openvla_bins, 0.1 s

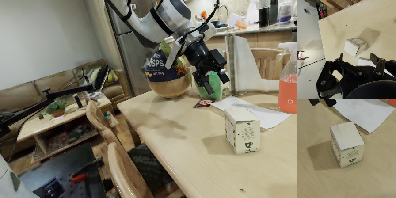R 224 -32 544, 41 87 -26, -12 34 93, 88. Camera 416, -23 -89 -39

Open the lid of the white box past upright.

131 130 128 126 129 128 255
